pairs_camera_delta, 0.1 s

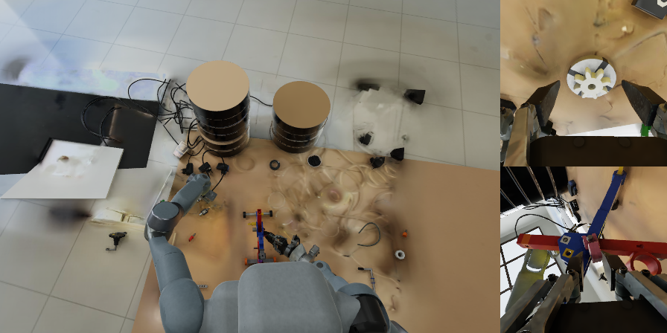R 73 316 1326, -73 -41 55, 3 79 61, 24. L -291 161 1558, -22 26 94, -50 80 -34, 77. Camera 1517, 0 -40 -92

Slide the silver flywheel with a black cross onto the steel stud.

R: position x=+0 y=+0 z=+0 rotation rx=+0.0 ry=+0.0 rz=+0.1 grip=+1 | L: position x=-3 y=+1 z=+6 rotation rx=+0.1 ry=+0.0 rz=-0.2 grip=-1
